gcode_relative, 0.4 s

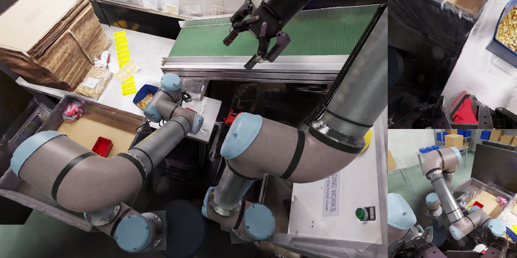R 371 -129 646, -28 65 -71, 92 39 0, 88. L 514 64 105, 2 2 -100, 100 4 2, 50. Camera 8 -3 998, 44 -2 -90, -8 -100 -2

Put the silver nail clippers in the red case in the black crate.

T2 G91 G1 X-17.2 Y-72.8 Z-13.8 A-0.7 B0.8 C-12.9 S49.7
